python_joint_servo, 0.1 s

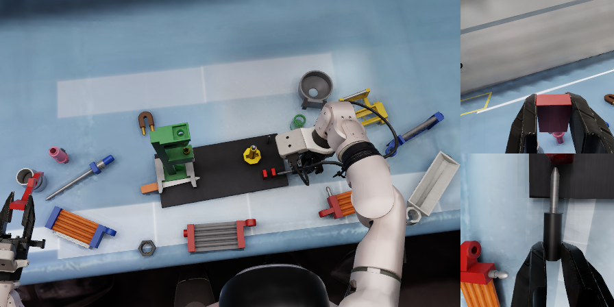R joints -79 -35 94 61 33 0 81, 304 -146 31, -28 22 -93, 96 8 -27, 13. L joints 18 66 3 30 -77 -43 -47, 257 385 180, 98 -21 6, -19 -96 -19, 24. Camera 86 37 952, 28 -3 -96, -10 -100 0
right.servo_j([-1.382, -0.607, 1.642, 1.059, 0.570, 0.004, 1.418])
right.gripper.move(0.013)
left.servo_j([0.313, 1.145, 0.059, 0.516, -1.348, -0.758, -0.828])
left.gripper.move(0.024)

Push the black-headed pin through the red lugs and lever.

right.servo_j([-1.394, -0.608, 1.642, 1.057, 0.568, 0.010, 1.420])
right.gripper.move(0.000)
left.gripper.move(0.000)
